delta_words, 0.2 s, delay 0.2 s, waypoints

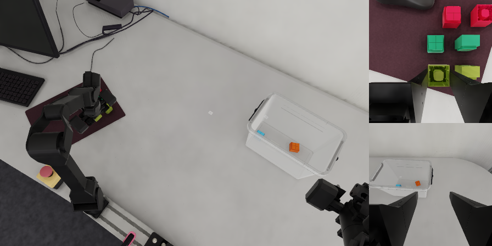R 389 606 107, 42 63 65, 84 0 -55, 53. L -359 890 471, -26 94 23, 63 -2 78, 27. Camera 935, 0 90 44, 100 0 0

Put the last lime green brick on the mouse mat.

R right 0 tipaway 0 open 1 L down 21 away 1 tipaway 0 close 11
